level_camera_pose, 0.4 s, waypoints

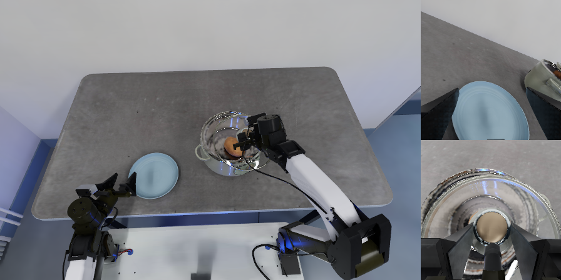R 122 681 438, -29 69 66, 93 6 35, 45. L -305 733 307, 28 22 93, 88 -45 -16, 88. Camera 867, -1 85 52, 100 1 0
R530670359471569566593506535045 L424683327528522593588455484088

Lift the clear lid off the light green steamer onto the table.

R533662359477575562594502533000
